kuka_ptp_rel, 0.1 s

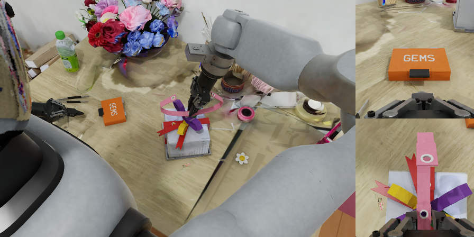R joints 34 72 -83 80 35 -9 -68, 449 14 174, -21 23 -95, 76 65 0, 20. L joints 127 -32 -53 -90 -45 -18 43, 324 400 41, 65 -60 -47, -68 -74 0, 0. Camera -14 -225 848, 50 31 -81, 52 -85 0

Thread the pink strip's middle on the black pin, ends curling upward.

R: PTP_REL {A1 -0.13, A2 0.30, A3 0.03, A4 -0.28, A5 0.01, A6 -0.07, A7 0.07}
R: GRIP(9.0)
